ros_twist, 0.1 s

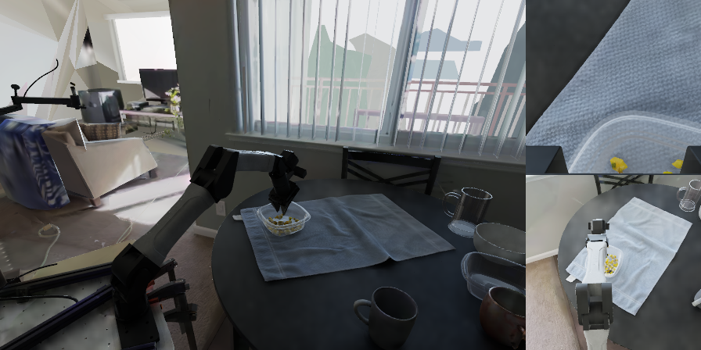R 556 196 38, 45 24 -86, 31 -95 -10, 28. Camera 7 -527 587, 50 77 -40, 84 -54 0

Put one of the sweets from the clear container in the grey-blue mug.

twist: {linear: {x: -0.004, y: -0.002, z: -0.027}, angular: {x: -0.03, y: 0.09, z: 0.00}}
gripper: {position: 0.028}
